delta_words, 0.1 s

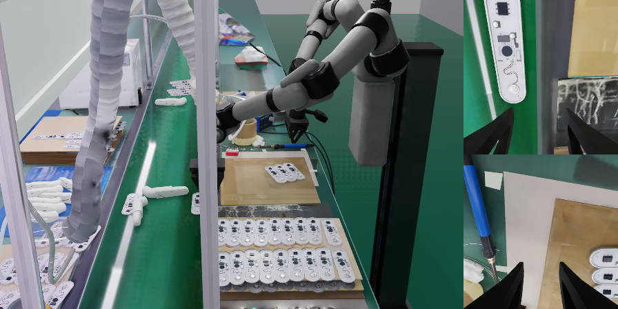R 219 750 1921, -9 99 14, 15 15 -98, 32. L -69 766 1536, 2 100 1, 100 -2 1, 48. Camera 823, 0 39 92, 100 0 0

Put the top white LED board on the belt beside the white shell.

R open 1 L right 12 up 15 near 20 tipnear 1 ccw 1 tipleft 1 open 1
